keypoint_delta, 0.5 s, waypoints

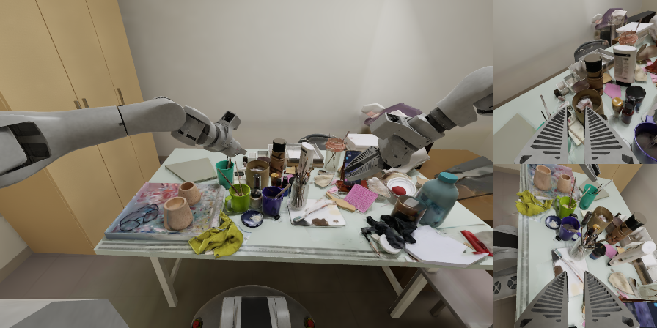R 333 351 539, -44 82 37, 24 -29 93, 29. L -25 358 722, 34 58 74, 81 23 -54, 29. Base. Camera 593, 0 50 86, 100 1 0

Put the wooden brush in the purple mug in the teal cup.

R500500500499501496501498504 L631503414475536479482516494 B500500500
